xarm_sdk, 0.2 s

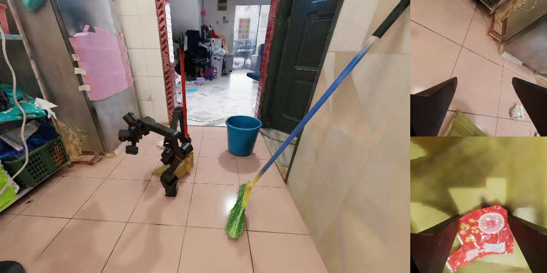R 40 30 15, 0 1 -100, 71 -70 0, 65. L 266 144 269, 65 -25 -72, 21 -85 49, 80. Camera -251 963 782, 6 -88 -47, -100 -7 0
right.set_servo_cartesian([40.3, 30.3, 14.6, -180.0, -0.4, 45.4])
right.set_gripper_position(647)
left.set_servo_cartesian([265.6, 144.1, 268.6, 145.6, -29.8, 33.0])
left.set_gripper_position(787)

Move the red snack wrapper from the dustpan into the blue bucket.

right.set_servo_cartesian([40.4, 30.6, 19.5, -179.9, -0.4, 45.4])
right.set_gripper_position(599)
left.set_servo_cartesian([265.6, 144.1, 268.6, 145.6, -30.0, 33.0])
left.set_gripper_position(794)
